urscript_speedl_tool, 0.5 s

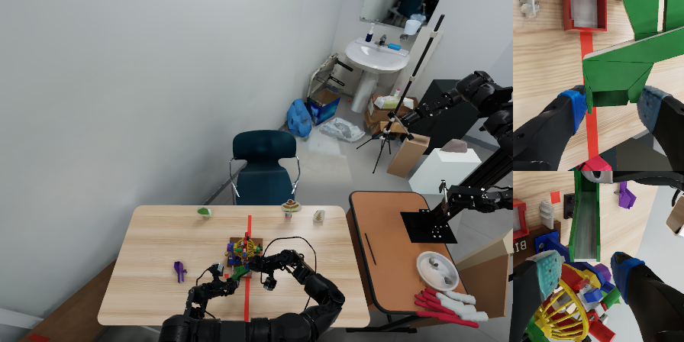R -35 1103 343, -79 61 0, -60 -79 -12, 35. L -104 1160 295, 57 74 36, 80 -60 -6, 37. Camera 1273, -1 78 62, 100 1 0

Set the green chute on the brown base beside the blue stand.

speedl(in_tool([-0.001, -0.001, 0.026, 0.00, 0.01, -0.01]), a=5) # right
rq_move(171) # right
speedl(in_tool([0.000, 0.000, 0.000, 0.00, 0.00, 0.00]), a=5) # left
rq_move(255) # left
